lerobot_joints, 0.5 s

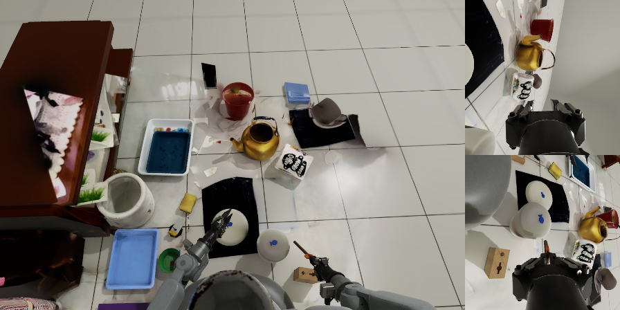R joints -46 -21 -53 137 0 -16 18, 246 -322 329, 59 21 -78, 80 -1 60, 5. L joints 77 -69 -8 -105 -114 9 -3, 444 -3 314, 77 -60 -21, 32 8 95, 36. Camera 66 -1 1542, 48 -2 -88, -4 -100 0
{"right_j1.pos": -45.6, "right_j2.pos": -21.5, "right_j3.pos": -53.1, "right_j4.pos": 136.9, "right_j5.pos": -0.2, "right_j6.pos": -15.7, "right_j7.pos": 18.3, "right_grip.pos": 5, "left_j1.pos": 76.7, "left_j2.pos": -69.0, "left_j3.pos": -7.5, "left_j4.pos": -104.6, "left_j5.pos": -114.2, "left_j6.pos": 9.5, "left_j7.pos": -3.5, "left_grip.pos": 37}

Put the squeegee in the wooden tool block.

{"right_j1.pos": -47.7, "right_j2.pos": -25.7, "right_j3.pos": -58.7, "right_j4.pos": 140.6, "right_j5.pos": 4.4, "right_j6.pos": -21.5, "right_j7.pos": 20.4, "right_grip.pos": 0, "left_j1.pos": 76.7, "left_j2.pos": -69.0, "left_j3.pos": -7.5, "left_j4.pos": -104.6, "left_j5.pos": -114.2, "left_j6.pos": 9.5, "left_j7.pos": -3.5, "left_grip.pos": 38}
